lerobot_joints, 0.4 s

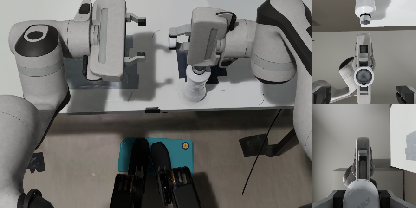R joints -27 21 32 -105 83 99 12, 619 -37 323, 1 100 0, 0 0 -100, 39. L joints 2 19 -2 -104 -90 90 -12, 620 37 323, -1 -100 0, 100 -1 0, 78. Camera 139 7 1127, 37 0 -93, -1 -100 0
{"right_j1.pos": -26.9, "right_j2.pos": 20.5, "right_j3.pos": 32.0, "right_j4.pos": -104.9, "right_j5.pos": 82.9, "right_j6.pos": 98.9, "right_j7.pos": 12.5, "right_grip.pos": 50, "left_j1.pos": 1.7, "left_j2.pos": 18.7, "left_j3.pos": -2.2, "left_j4.pos": -103.9, "left_j5.pos": -89.6, "left_j6.pos": 90.4, "left_j7.pos": -12.3, "left_grip.pos": 100}

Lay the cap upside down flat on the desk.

{"right_j1.pos": -26.9, "right_j2.pos": 20.5, "right_j3.pos": 32.0, "right_j4.pos": -104.9, "right_j5.pos": 82.9, "right_j6.pos": 98.9, "right_j7.pos": 12.5, "right_grip.pos": 44, "left_j1.pos": -1.4, "left_j2.pos": 18.7, "left_j3.pos": -3.0, "left_j4.pos": -103.8, "left_j5.pos": -91.5, "left_j6.pos": 94.0, "left_j7.pos": -12.3, "left_grip.pos": 99}
